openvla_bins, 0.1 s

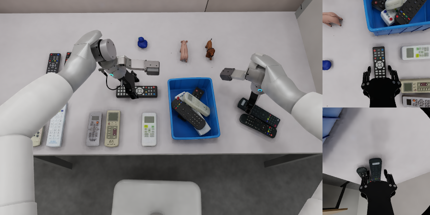R 355 -11 887, 21 42 88, 56 -79 24, 56. L -98 -75 896, 31 33 89, 2 94 -35, 65. Camera 849, 3 -36 -93

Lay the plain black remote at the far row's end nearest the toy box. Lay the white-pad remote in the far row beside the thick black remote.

128 128 131 128 128 128 181 129 129 131 128 128 128 218
